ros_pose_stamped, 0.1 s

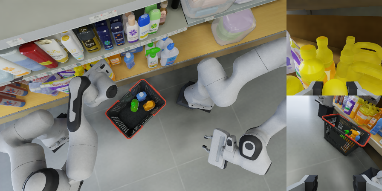R -297 -390 165, 47 57 -67, 88 -36 31, 45. L 287 163 212, 75 44 -50, 51 -86 -1, 30. Camera -106 -70 1062, 18 -5 -98, -25 -97 0
right_pose: {position: {x: -0.2974, y: -0.3896, z: 0.1648}, orientation: {x: -0.722, y: -0.560, z: -0.397, w: 0.090}}
right_gripper: {position: 0.0452}
left_pose: {position: {x: 0.2869, y: 0.1634, z: 0.2122}, orientation: {x: -0.835, y: -0.225, z: -0.484, w: 0.134}}
left_gripper: {position: 0.0301}

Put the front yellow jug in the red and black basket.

right_pose: {position: {x: -0.2974, y: -0.3897, z: 0.1647}, orientation: {x: -0.721, y: -0.561, z: -0.396, w: 0.090}}
right_gripper: {position: 0.0449}
left_pose: {position: {x: 0.2878, y: 0.1622, z: 0.2194}, orientation: {x: -0.834, y: -0.226, z: -0.486, w: 0.132}}
left_gripper: {position: 0.0000}
